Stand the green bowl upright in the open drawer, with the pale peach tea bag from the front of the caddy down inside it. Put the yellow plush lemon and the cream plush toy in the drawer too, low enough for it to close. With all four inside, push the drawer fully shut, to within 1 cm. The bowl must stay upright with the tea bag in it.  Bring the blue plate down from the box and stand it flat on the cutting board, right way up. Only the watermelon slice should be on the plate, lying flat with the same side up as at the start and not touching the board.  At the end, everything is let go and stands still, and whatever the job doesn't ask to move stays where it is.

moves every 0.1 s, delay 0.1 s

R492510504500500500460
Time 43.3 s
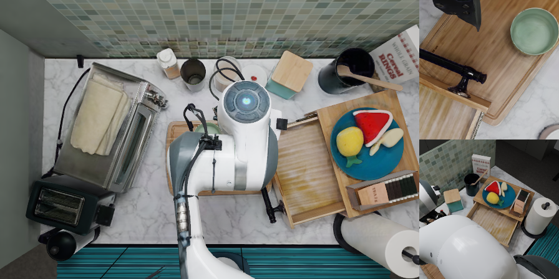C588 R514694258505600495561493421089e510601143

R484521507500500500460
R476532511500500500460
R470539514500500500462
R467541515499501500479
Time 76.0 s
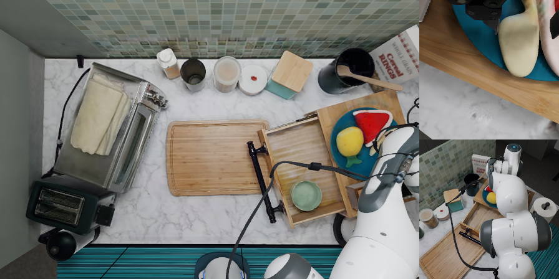C588 R652723255517597516565501424054e548626170

R511524508501500497500
R508513507502500497500
R506505506502500498500
R505499504
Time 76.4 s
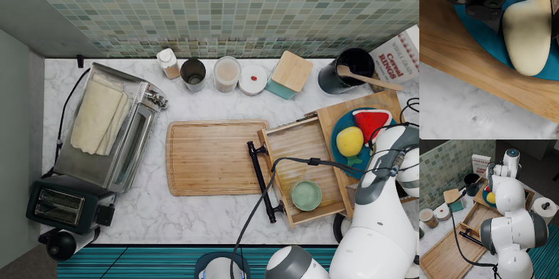C588 R654731256518597515565500424054e550630173

R504499503
R504499502501500498460
R503500503501500498460
R503500503501500498460
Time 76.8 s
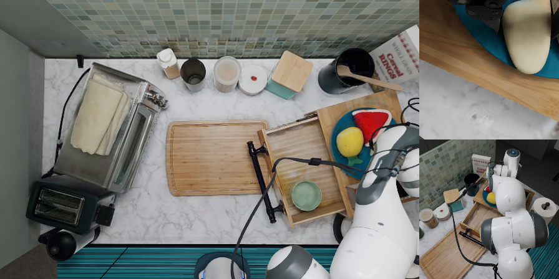C588 R654731256518597516565500424045e551630173

R503500502501500498463
R503500502501500498462
R503500502501500498462
R503500502
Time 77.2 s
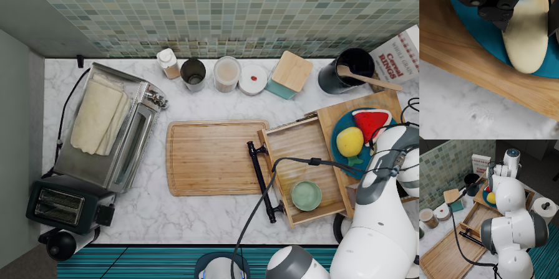C588 R654731256518597516565500424038e551630173

R503500502
R503500502
hold
R500493500
R499486500
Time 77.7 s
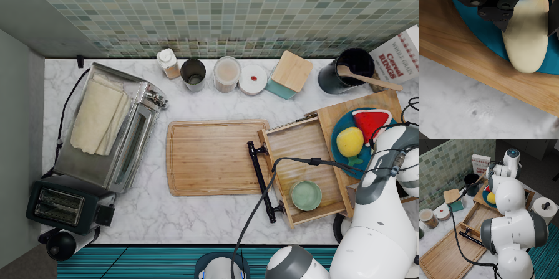C588 R655730257519597517565500424038e551630173

R499473499
R499462498
R497458496
R495458492
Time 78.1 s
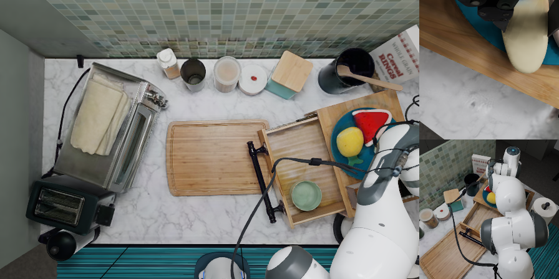C588 R656725259521596519566501424038e550630172

R495469490
R495481489497501501490
R495490488497501501490
R495495488496501501490
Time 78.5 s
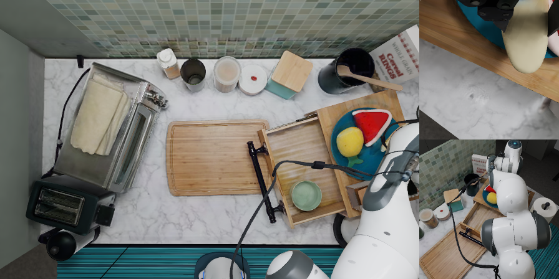C588 R656717260520596520566502425038e550628171

R495496488496501501490
R496496488496501500490
R497495489497501500490
R497495489497501500490
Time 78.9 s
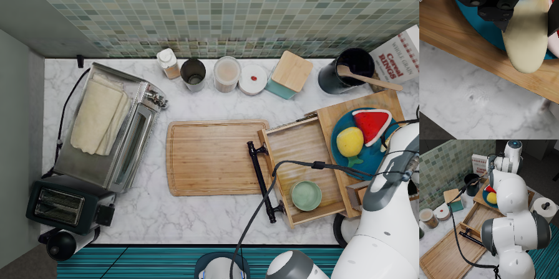C588 R656717260520596520566502425038e550628171

R497495489497501500490
R497495489497501500490
R497495489497501500490
R496495489497501500490
R496495491497501500490
R496497493
R496499495
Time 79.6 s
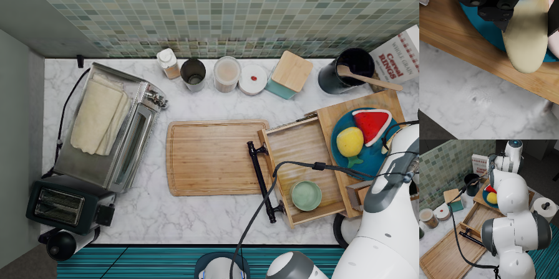C588 R656716258520596518566501425038e550627171

R497500496
R497500496
R497500496
R497500496
R497500496
R497500497
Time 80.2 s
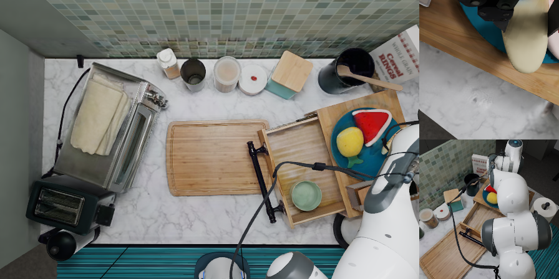C588 R656716258520596518566501425038e550627170

R497500498
R497500498
R498500498
R498500498
